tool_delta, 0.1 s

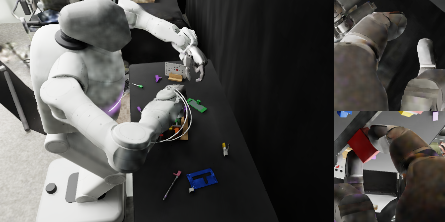R 29 826 838, 12 94 31, -45 32 -83, 16, tips -43 -82 195, -42 -106 196, -24 -78 97, -5 -82 91, 16 -87 80. L 129 753 916, -20 73 -66, 96 1 -27, 21, tips -44 79 195, -43 107 194, -25 77 99, -5 79 94, 14 83 85. Camera 1058, 0 73 69, 100 0 0

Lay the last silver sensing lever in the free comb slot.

R492506509505489513484 L500500500500500500502t500501500i500500500
